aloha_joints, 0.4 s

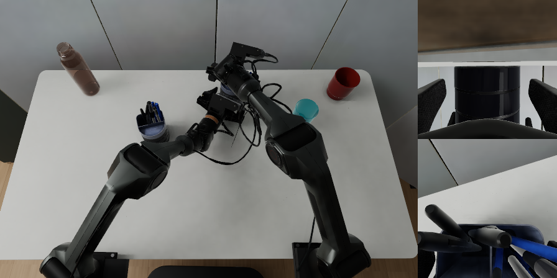R joints 30 145 -125 -28 56 59, 554 -111 91, 47 -17 -86, -35 -94 0, 98. L joints -38 151 -96 -18 -34 13, 522 -95 34, 83 -47 -30, 50 87 1, 98. Camera 11 -8 863, 40 -1 -92, -3 -100 0
[-0.662, 2.637, -1.680, -0.317, -0.602, 0.226, 0.98, 0.526, 2.535, -2.175, -0.484, 0.974, 1.037, 0.99]

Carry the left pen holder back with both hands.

[-0.681, 2.508, -1.464, -0.305, -0.653, 0.177, 0.99, 0.571, 2.429, -1.997, -0.519, 0.932, 1.126, 0.99]
